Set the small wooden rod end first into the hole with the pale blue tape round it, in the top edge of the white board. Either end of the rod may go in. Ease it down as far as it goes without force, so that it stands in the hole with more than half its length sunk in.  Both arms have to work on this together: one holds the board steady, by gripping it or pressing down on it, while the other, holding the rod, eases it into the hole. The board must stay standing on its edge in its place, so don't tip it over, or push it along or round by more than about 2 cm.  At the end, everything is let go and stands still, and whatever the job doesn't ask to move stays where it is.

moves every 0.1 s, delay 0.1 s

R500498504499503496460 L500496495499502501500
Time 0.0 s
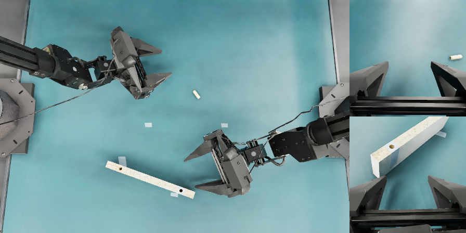C578 R512691255416547473461482590064 L496689326584543532539494408063

R501496507498506493460 L500491491498503502500
R499489513495510489472 L501483481498506502500
R498483517493512488491 L502476473497509501500
R496480521493514487500 L502475466497511501500
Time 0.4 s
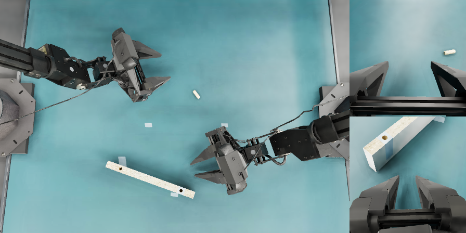C578 R514692261423561481471492595023 L495686319584549524531492405063

R496481523493515487500 L501477463498511502500
R496482523493515488500 L501479460499512502500
R495483523493515489500 L501480459499512502500
R494484515495510494500 L501485472499508501500
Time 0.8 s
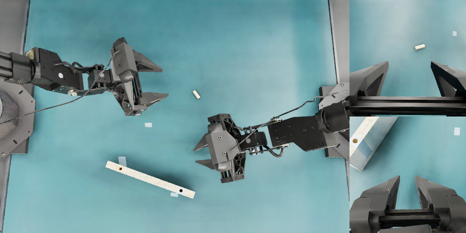C578 R515690270432573490488503599022 L495681305584552511518492402063

R494485516494511494500 L501485473499507501500
R494484518494512492500 L501485469500509501500
R493485515495510495500 L502486474500507500500
R494486517496511494500 L503486471500508500500
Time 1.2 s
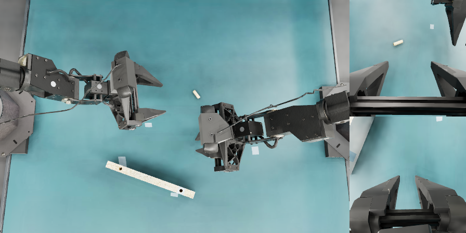C578 R516689276440580494503510599022 L494679296583556503508492401063

R494485519495512493500 L504485468500509501500
R494485515497508495500 L505485474500507500500
R493485518497510494500 L506484472500508500500
R493486520496513492500 L507483468500509500500
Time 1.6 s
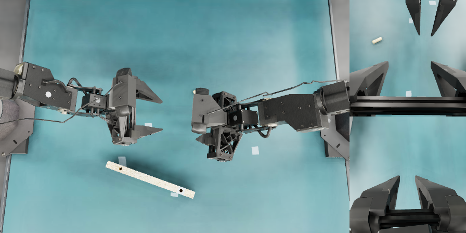C578 R516688282449586498518513597022 L494678286580559495499493400063

R494487523494515490500 L507482461501511500500
R495489526494516489500 L507483458501511501500
R495492525494516488500 L507484461501510501500
R495494524493515487500 L507485463502510502500
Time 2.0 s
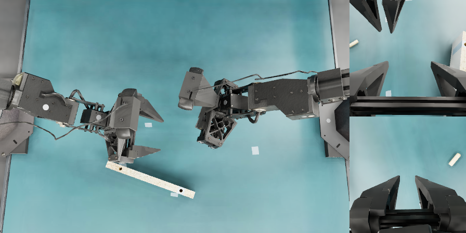C578 R516686290461592500537516592022 L494676274576563486487494401063

R495494523493515487500 L507486465502509502500
R495495522493515487500 L507488466502509502500
R495495521493514487500 L507491468502508502500
R495496520492514487500 L507494470502508503500
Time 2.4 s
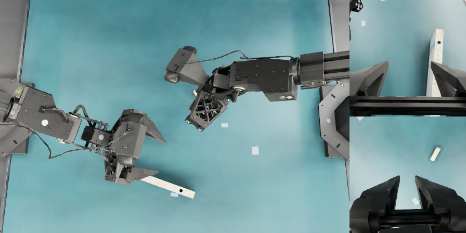C578 R517687297478598497556515582022 L494674262572567480477496403063

R495496518492514487500 L507496473503507504500
R495497517492513487500 L506497476503506504500
R494495511495508492500 L506495483501504502500
R494496510495508492500 L507496486501503502500
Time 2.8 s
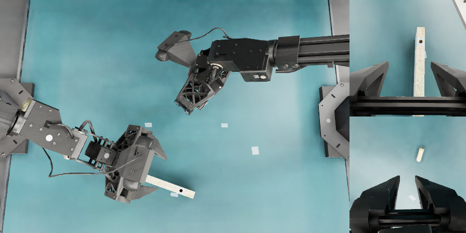C578 R517688304495599490571511569022 L494675254565572477469498405063

R494496508495508491500 L508497488501502503500
R495497508495507491500 L507497488502502502500
R495496508495507492500 L507497490502502502500
R495497507495506492500 L507498492502502502500
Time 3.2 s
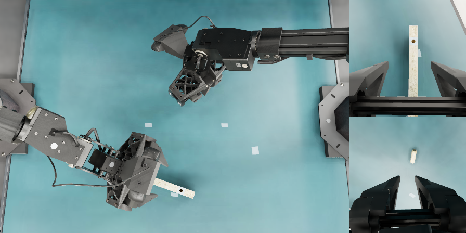C578 R517689306505599484578506563022 L494677251561576478467499406063

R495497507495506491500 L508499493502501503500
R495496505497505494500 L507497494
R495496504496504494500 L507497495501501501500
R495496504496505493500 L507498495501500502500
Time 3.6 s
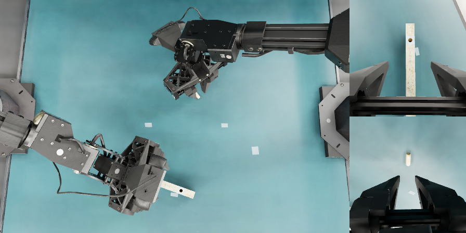C578 R517690308515596478582501557022 L495679250557579479465501406063

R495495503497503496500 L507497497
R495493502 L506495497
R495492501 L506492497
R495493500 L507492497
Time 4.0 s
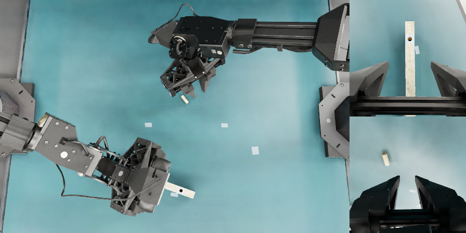C578 R517691308519595474584498555022 L495680250555581480465501406063

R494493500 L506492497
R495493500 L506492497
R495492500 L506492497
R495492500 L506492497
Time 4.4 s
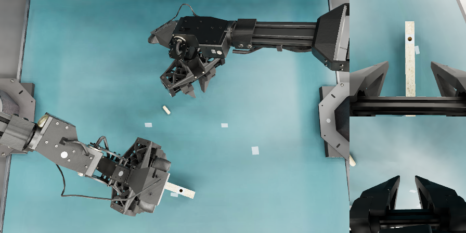C578 R517691308519595474584498555022 L495680250555581480465501406063

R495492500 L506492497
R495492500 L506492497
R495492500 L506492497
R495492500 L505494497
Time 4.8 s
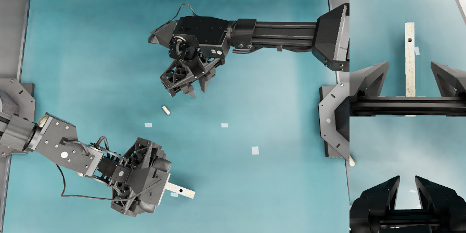C578 R517691308519595474584498555022 L496679249556581480465501406063

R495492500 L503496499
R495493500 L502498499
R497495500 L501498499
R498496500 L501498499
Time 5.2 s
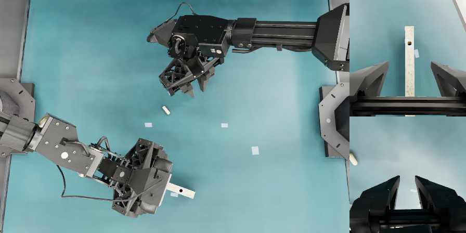C578 R516690308518595475584499555022 L496678249556580480465501406063

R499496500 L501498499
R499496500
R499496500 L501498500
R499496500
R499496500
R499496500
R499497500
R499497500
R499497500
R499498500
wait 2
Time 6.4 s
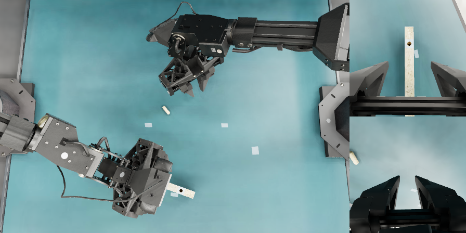C578 R515689309517595475584500555022 L496678249556580480465501406063

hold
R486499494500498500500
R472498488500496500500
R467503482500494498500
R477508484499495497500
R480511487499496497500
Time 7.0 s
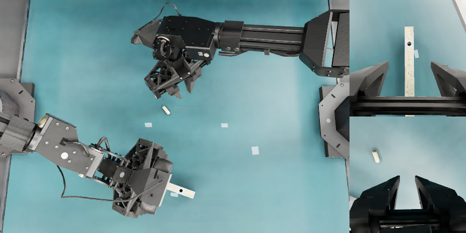C578 R505687304517596476580501559022 L496678249556580480465501406063

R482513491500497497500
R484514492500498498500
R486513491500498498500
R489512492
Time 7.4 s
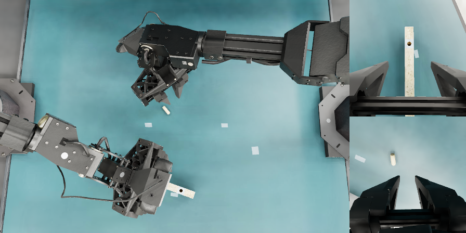C578 R499688302518596477579501562022 L496678249556580480465501406063

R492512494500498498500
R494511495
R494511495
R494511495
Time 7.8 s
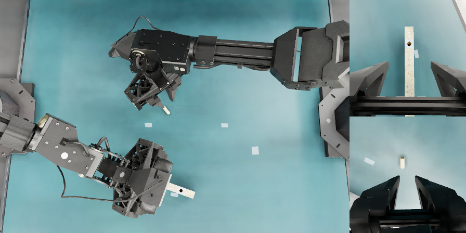C578 R495689301518596477578501563022 L496678249556580480465501406063

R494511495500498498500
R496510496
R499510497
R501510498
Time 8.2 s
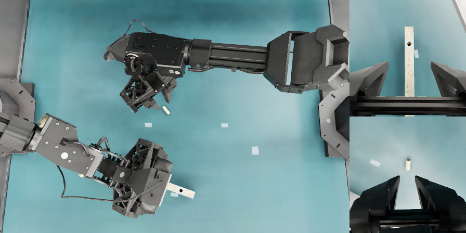C578 R494689300518596477577501564022 L496678249556580480465501406063

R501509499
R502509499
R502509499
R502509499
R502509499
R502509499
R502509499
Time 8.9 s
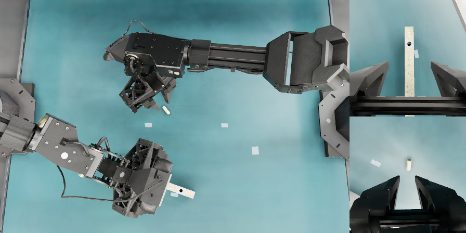C578 R494690300519596477577500564022 L496678249556580480465501406063

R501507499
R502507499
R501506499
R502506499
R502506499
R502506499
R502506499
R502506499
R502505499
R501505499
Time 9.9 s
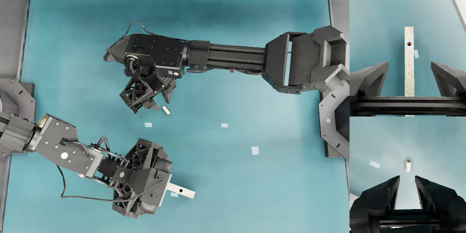C578 R494690300519595477577500564022 L496678249556580480465501406063

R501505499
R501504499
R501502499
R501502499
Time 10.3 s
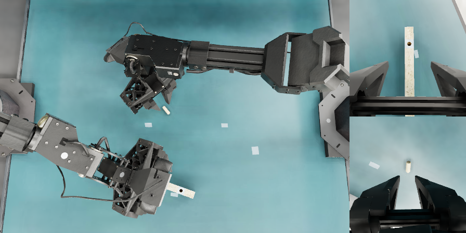C578 R494691299520595477577499564022 L496678249556580480465501406063

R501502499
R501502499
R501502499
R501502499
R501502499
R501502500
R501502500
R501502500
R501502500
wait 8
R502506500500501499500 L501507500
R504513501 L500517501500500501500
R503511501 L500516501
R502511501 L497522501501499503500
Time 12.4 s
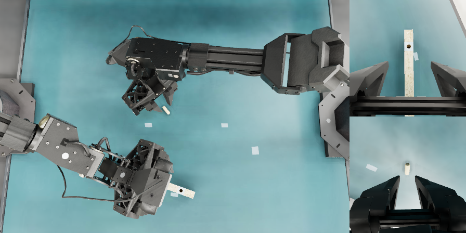C578 R495694299521595477577499564022 L497679248558579479465500406063

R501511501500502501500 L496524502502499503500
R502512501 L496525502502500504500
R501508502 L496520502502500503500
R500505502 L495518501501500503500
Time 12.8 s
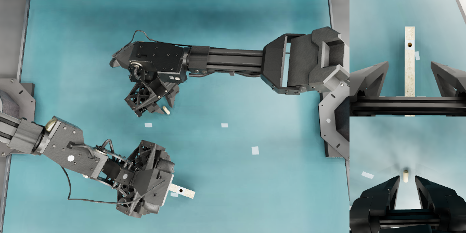C578 R496698299520595477578498563022 L498683249557580480466501406063

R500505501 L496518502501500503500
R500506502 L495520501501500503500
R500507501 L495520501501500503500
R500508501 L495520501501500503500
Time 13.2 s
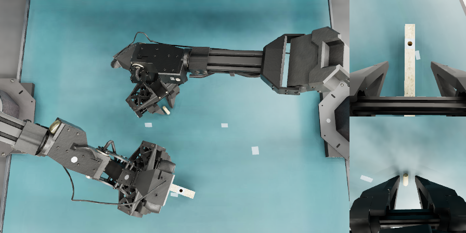C578 R496700299520595477578499563022 L498685249557580480467500406063

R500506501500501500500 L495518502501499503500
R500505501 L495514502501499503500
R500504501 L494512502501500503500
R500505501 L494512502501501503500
